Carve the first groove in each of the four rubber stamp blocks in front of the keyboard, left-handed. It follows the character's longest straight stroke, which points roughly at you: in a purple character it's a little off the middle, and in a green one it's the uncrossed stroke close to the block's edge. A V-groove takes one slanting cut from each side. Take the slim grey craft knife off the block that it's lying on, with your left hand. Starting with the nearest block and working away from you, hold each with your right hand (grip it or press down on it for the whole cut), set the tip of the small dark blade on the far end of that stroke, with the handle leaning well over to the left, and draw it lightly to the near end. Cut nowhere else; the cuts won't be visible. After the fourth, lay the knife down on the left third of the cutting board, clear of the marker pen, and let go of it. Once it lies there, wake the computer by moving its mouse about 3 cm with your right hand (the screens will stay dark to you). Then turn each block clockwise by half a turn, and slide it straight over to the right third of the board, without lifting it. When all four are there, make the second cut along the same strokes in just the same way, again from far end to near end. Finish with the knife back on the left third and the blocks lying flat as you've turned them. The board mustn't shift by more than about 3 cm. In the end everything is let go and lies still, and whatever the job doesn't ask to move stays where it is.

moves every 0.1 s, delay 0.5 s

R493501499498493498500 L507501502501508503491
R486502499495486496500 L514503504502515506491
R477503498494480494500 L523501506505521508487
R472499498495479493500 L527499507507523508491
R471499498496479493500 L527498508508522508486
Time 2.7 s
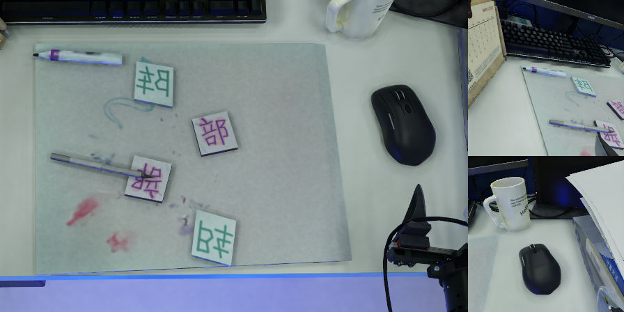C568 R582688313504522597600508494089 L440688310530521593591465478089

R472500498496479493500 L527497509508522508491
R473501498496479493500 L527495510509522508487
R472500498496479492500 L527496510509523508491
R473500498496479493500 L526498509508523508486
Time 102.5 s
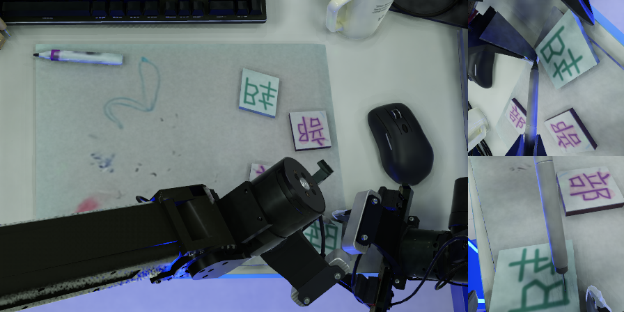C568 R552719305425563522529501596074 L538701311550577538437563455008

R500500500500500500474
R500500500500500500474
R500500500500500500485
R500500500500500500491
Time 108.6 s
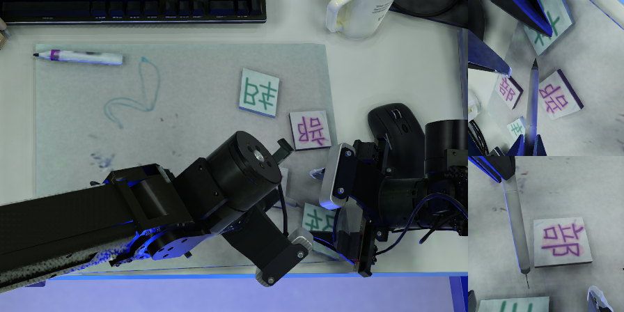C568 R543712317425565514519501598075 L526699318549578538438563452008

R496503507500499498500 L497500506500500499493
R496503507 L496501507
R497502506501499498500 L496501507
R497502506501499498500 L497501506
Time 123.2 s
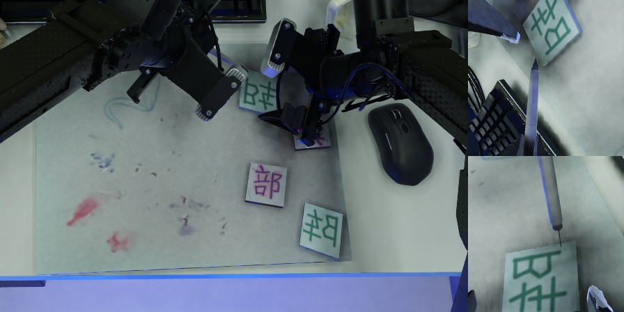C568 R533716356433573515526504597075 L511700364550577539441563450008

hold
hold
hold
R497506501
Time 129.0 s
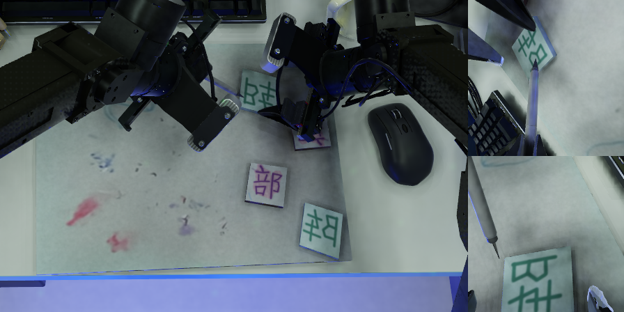C568 R532713357433573516525503597076 L509699353551577537440563451008

R505492495 L493502497497494495493
R510485490 L485505493493489490493
R514479480499500501507 L479507491491486486493
R514479472498500501507 L477506491491485485493
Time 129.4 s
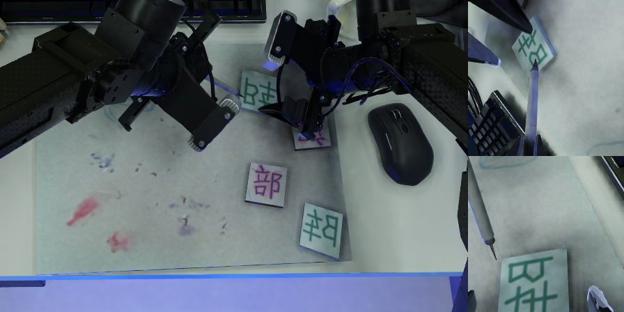C568 R533713358433573516525501597076 L509699353551577537440563451008

R507488478 L487503495495490490493
R506489477 L489503494495490490493
R509488471 L484505491494488488493
R507489478 L487505493494491491493
R506489478499499501507 L487504495495490490493
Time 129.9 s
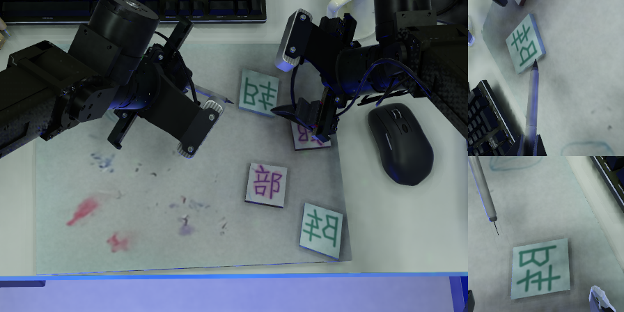C568 R538705353434573518526500597082 L502701349555574539457565437008

R507489470498499501507 L484505490494488488493
R505491476 L488505492494491491493
R505491477 L488504494494490490493
R506492472 L485505490493488488493
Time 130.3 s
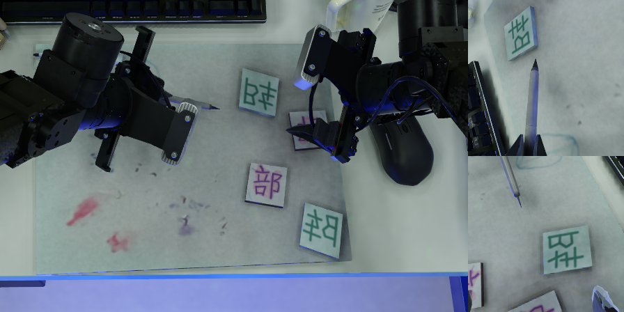C568 R541700345434572519526499596082 L497702346558570541474564428008

R506489471 L481508486491486486493
R504491475 L481507487492485486493
R502497484 L483507487492485485493
R500500492 L483507487491485485493
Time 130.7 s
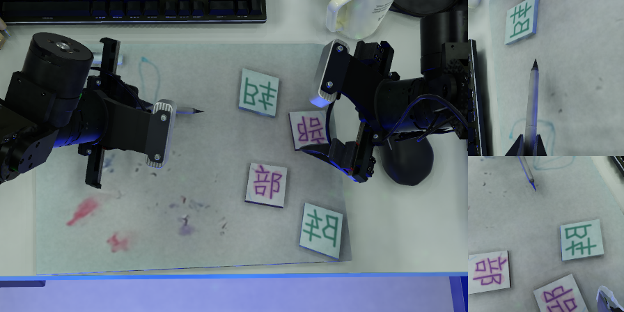C568 R544696337434573518526499597088 L492703343561566544490561422008

R498502496 L484507487491485485493
R498502496 L484506487491485485493
R498502497 L485506486491484485493
R498502497 L485506486492484485493
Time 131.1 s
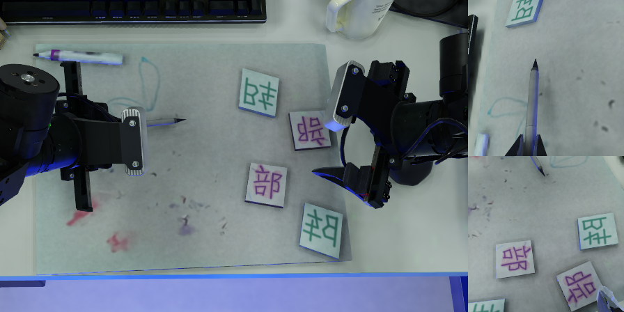C568 R546692329434572518526499597088 L485706337563561549515552416008

R499502498 L485507487492484485493
R499502498 L484507488492484486493
R499502499 L485507489492483486493
L487508490491483486493
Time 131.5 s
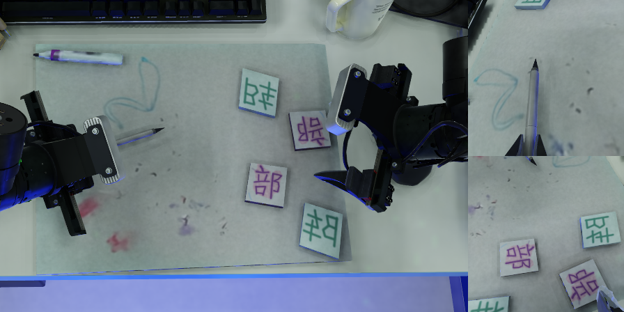C568 R546692329433572518526499597088 L479709331563556554539537416008

L492509491491483486493
L496510492491484486493
L498511496495489491493
L497512501499494496493
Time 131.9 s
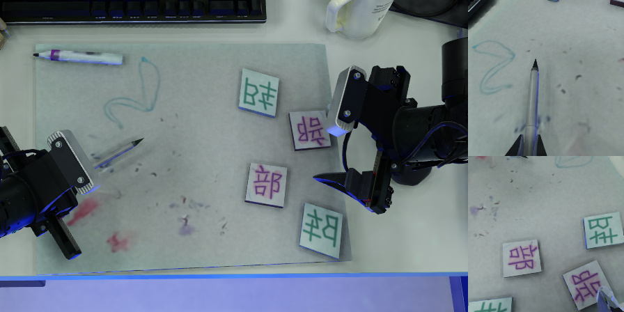C568 R546692328433572517525501597088 L474711325562551560560519422008

L497510502501497499493
L497508501
L497504501
L497503500
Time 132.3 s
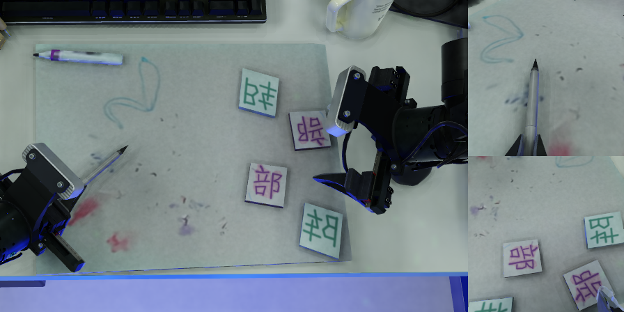C568 R546692328433572517525501597088 L473715321559548565574501433008

L497503500500499501520
L497503499500499501520
L497503499500499501516
L497502499
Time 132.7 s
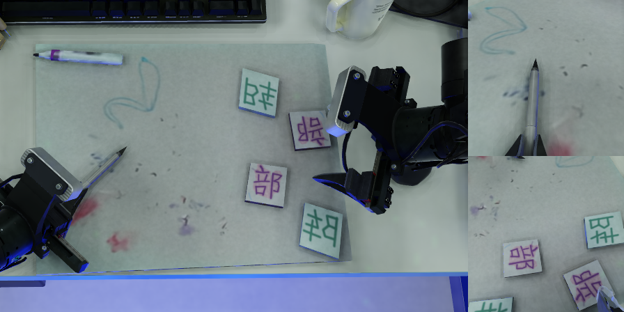C568 R546692328433572517525501597088 L473717322559547566575500434008

L497490500
L498477500
L490476490499499502540
L481484479497499502540
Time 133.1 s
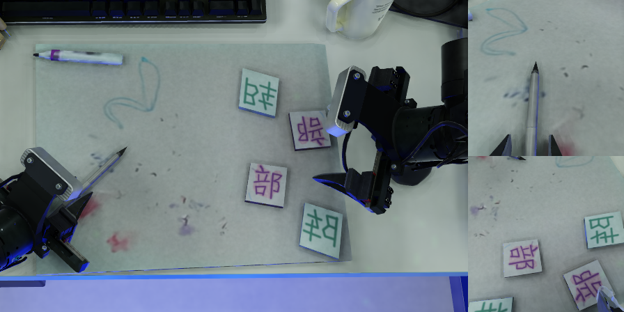C568 R546692328433572517525501597088 L473717322559546566575500434027

L478491475496500503533
L483495480497501502513
L486500481498502502519
L488504482498501502516
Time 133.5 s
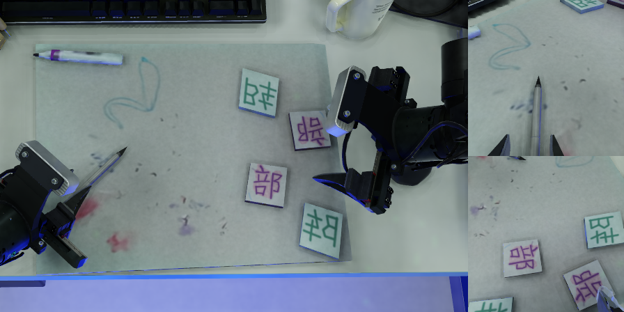C568 R546692328433572517525501597088 L472708321559544568575501434040

L490503485498501502509
L491503488
L492504490
L494504490
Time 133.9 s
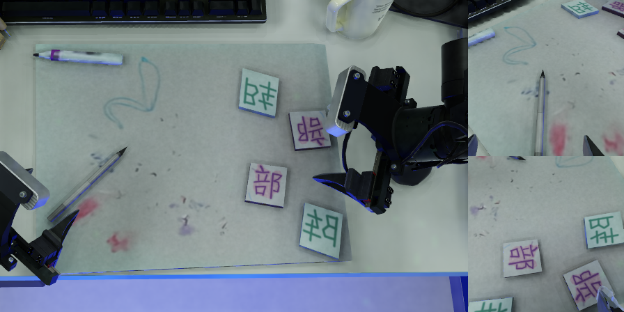C568 R546692328433572517525501597088 L465704314557545568576501435079

L495503491
L495503492
L495504492
L497504493
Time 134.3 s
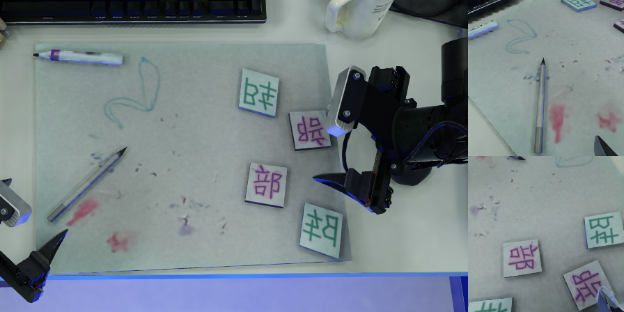C568 R546692328433572517525501597088 L462704310557546568576501435088

L499504495
L499503497
L500502498
L500502499
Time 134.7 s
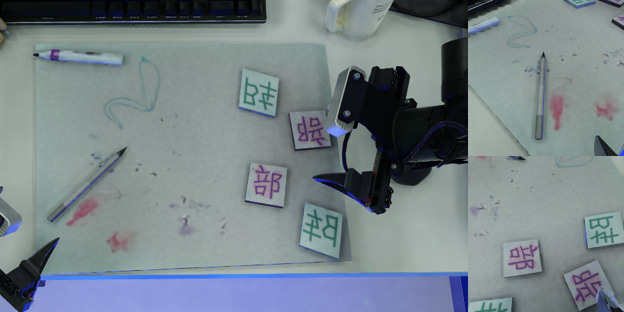C568 R546692328433572517525501597088 L460703308557546568576501435088

L500502499
L501502499
hold
hold
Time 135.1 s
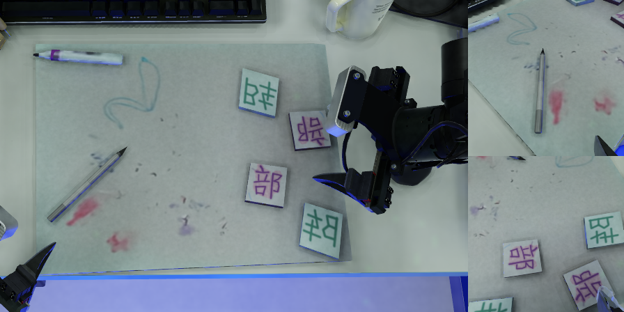C568 R546692328433572517525501597088 L459704307557547568576501435088

hold
hold
hold
hold
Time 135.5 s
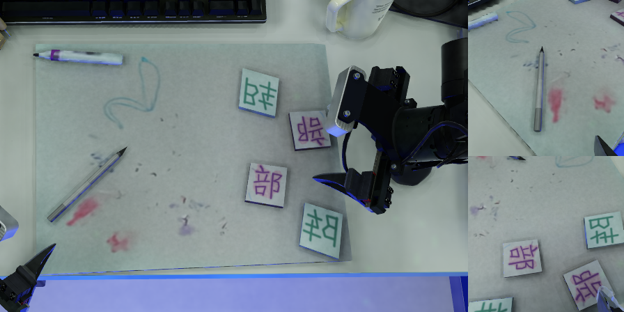C568 R546692328433572517525501597088 L459704307557547567576500435088

hold
hold
hold
hold
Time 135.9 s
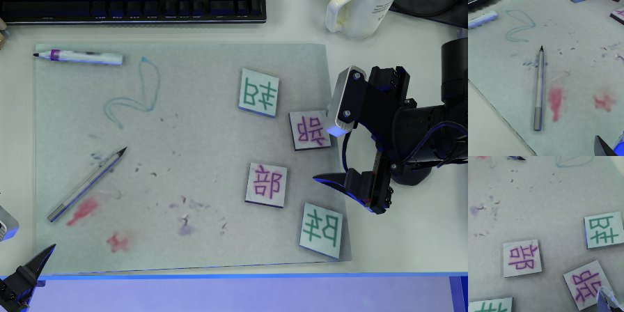C568 R546692328433572517525501597088 L459704307557547567576501435088

hold
hold
hold
hold
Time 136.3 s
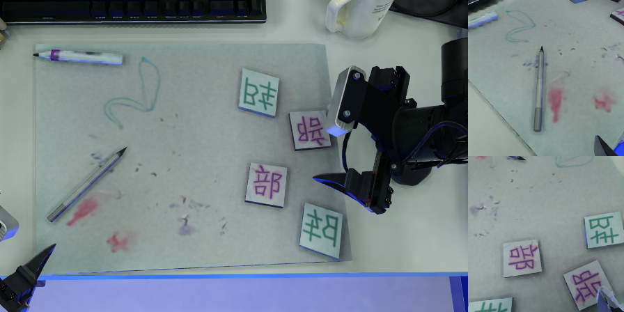C568 R546692328433572517525501597088 L459704307557547567576501435088

done
